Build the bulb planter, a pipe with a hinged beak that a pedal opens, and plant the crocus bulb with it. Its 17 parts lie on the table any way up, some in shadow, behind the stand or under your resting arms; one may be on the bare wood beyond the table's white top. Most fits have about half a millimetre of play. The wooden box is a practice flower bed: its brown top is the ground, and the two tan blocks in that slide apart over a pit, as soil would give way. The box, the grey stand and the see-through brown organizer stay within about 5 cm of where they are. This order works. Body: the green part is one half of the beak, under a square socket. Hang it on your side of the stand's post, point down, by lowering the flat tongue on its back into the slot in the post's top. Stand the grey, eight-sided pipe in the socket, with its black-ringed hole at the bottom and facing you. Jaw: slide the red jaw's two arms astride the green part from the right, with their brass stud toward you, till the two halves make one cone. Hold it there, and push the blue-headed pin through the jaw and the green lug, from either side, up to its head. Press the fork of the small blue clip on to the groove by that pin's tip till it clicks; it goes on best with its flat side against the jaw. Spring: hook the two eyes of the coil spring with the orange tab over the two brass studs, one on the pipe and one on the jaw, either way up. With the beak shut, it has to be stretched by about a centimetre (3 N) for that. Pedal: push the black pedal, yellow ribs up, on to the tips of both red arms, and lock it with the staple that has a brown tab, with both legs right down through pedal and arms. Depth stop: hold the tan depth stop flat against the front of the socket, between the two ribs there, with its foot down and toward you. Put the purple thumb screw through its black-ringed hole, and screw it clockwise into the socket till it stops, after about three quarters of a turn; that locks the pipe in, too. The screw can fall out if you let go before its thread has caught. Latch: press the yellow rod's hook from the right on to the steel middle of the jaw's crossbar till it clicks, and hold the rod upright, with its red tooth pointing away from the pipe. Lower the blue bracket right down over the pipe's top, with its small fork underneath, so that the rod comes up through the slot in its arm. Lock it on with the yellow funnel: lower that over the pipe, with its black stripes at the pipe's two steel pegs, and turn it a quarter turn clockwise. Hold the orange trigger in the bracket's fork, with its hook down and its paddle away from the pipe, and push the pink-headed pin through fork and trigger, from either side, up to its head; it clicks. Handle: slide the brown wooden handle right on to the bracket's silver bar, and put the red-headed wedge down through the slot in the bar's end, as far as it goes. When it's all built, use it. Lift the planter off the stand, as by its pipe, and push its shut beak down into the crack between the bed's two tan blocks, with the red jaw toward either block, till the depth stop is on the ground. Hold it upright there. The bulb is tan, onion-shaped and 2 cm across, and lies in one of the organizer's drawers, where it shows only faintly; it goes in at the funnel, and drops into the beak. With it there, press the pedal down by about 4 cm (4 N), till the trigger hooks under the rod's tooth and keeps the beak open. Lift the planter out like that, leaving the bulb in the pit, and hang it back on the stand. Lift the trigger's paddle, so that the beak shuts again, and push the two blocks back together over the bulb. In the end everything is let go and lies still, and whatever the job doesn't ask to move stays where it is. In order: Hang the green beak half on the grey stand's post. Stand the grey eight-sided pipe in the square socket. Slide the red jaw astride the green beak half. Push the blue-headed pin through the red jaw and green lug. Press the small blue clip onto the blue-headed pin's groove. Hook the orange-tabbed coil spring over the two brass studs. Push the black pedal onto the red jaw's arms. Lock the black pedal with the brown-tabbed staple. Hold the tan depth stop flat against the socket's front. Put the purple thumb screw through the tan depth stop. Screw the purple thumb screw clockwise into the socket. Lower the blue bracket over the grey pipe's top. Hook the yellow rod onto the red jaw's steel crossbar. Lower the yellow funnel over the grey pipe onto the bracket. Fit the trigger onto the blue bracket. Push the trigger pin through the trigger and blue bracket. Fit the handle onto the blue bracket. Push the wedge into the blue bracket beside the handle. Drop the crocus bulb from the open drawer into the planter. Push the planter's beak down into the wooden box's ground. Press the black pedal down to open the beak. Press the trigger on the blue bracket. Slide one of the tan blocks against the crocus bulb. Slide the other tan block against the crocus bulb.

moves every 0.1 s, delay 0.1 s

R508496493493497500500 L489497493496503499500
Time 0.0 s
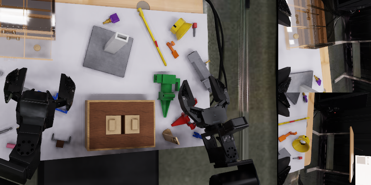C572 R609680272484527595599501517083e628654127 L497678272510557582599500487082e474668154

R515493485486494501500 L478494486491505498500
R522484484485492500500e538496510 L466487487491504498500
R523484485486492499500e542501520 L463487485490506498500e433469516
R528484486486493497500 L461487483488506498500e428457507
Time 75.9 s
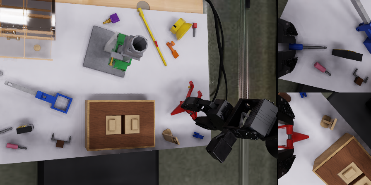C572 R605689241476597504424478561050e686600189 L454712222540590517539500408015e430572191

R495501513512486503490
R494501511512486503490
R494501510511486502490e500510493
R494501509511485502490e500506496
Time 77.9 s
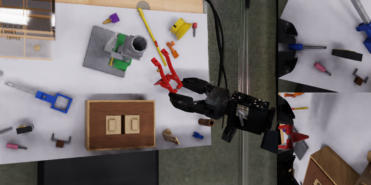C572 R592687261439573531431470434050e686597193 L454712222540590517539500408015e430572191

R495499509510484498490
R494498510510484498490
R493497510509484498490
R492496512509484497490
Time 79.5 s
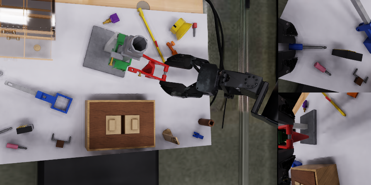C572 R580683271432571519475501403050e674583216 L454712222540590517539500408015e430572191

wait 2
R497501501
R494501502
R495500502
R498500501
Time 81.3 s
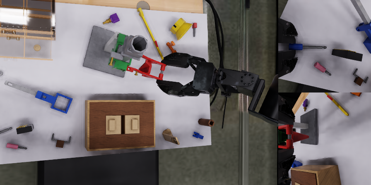C572 R577683272432571518475501403050e672582219 L454712222540590517539500408015e430572191

R488500503
R488500503
R488500503
R493500502
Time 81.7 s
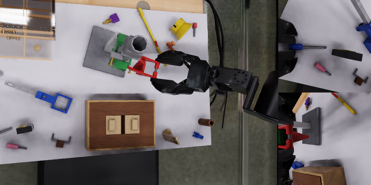C572 R572684274432571518475501403050e669582223 L454712222540590517539500408015e430572191

R494500502
R494500502
R493499502
R493500502
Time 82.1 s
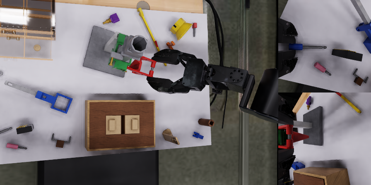C572 R570683274432571518475501403050e667582225 L454712222540590517539500408015e430572191

R493500502
R493500502
R495500502
R498500501
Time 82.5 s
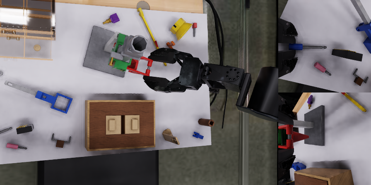C572 R567683275432571518476501403050e665581227 L454712222540590517539500408015e430572191

hold
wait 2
R499500500
hold
hold
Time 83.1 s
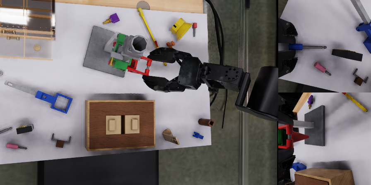C572 R567683275432571518475501403050e665581228 L454712222540590517539500408015e430572191

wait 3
R498500501
R496500501
R495500502
R495500501
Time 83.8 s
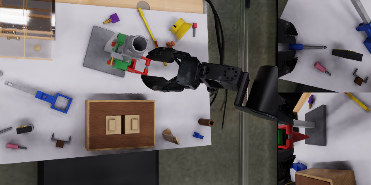C572 R565683275432571518475501403050e664581228 L454712222540590517539500408015e430572191

R498500501
hold
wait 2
R494500502
R489500503
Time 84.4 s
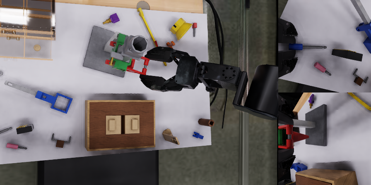C572 R564684276432571518475500403050e663581230 L454712222540590517539500408015e430572191

R487499504
R489499503
R491499503
R495500502
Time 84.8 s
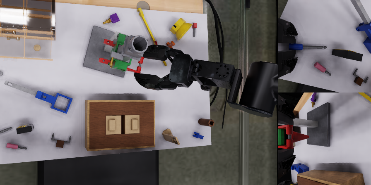C572 R560683277432571518475500403050e660581232 L454712222540590517539500408015e430572191

R495500501
R494500502
R492500502501500501490
R493500502
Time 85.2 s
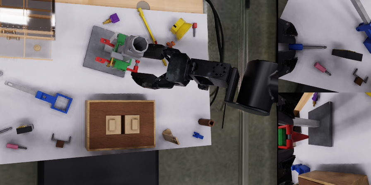C572 R557683277431570518475501403050e658581234 L454712222540590517539500408015e430572191

R496500501
hold
hold
hold
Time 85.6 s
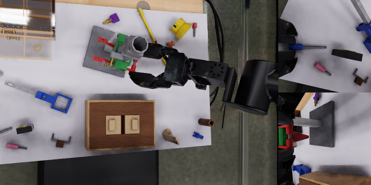C572 R556683278431570519475501403050e657582234 L454712222540590517539500408015e431570191

L500487500
L500473501
L504467516499494497490
L509469529497488495490
L519474529498488493490
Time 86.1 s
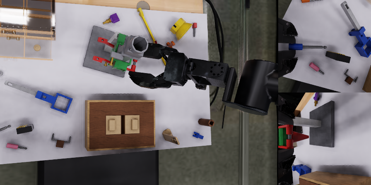C572 R556683278431570519475501403050e657582234 L456701227542589518547496412015e434564191

L527479522499490493490
L530482516498491492490
L520487511499495495490
L520489510499495495490
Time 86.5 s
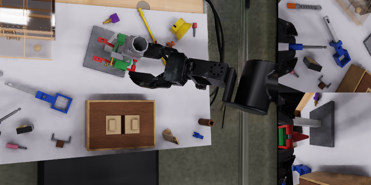C572 R556683278431570519475501403050e657582234 L465694234548585522557489418015e437560192

L527488511497493493490
L534486513497492492490
L523491509499495495490
L524494508499495495490
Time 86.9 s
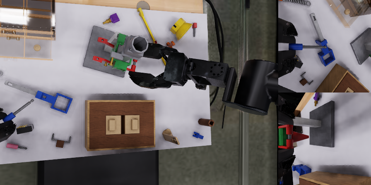C572 R556683278431570519475501403050e657582234 L476690238553581524563481424015e438559192

L530496510498492494490
L538495511498492492490
L526498506498495494490
L525499505498495495490
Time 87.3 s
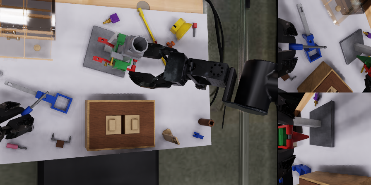C572 R556683278431570519475501403050e657582234 L487688242557577527568474432015e436561192

L531501506497492495490
L539500507496492493490
L527500504497495495490
L526498504497495495490
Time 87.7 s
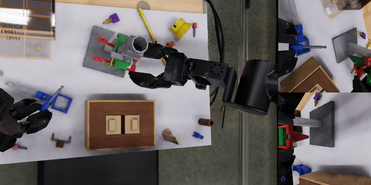C572 R556683278431570519475501403050e657582234 L498688244560574530572466440015e434565194

L532498504495493494490
L540497505495492493490
L527498503497495495490
L527496502496495495490
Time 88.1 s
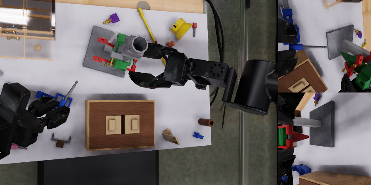C572 R556683278431570519475501403050e657582234 L510688246562571532575457449015e432572195

L531496503494493494490
L539492503494492492490
L525495502496495495490
L526493500496495495490
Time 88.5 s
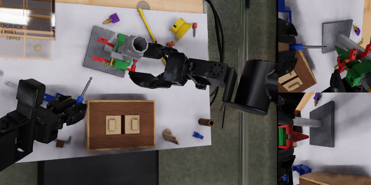C572 R556683278431570519475501403050e657582234 L521686248565569533576448460015e429580196

L531492501494493494490
L536490499493493492490
L532492499493494492490
L528493497493494493490
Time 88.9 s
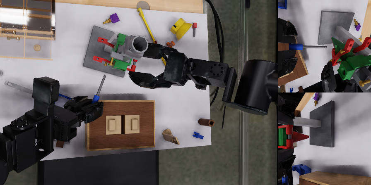C572 R556683278431570519475501403050e657582234 L533683249567566534574439472015e428587198

L523495497494495494490
L519496496496496495490
L515498497497497497490
L509499497498499498490
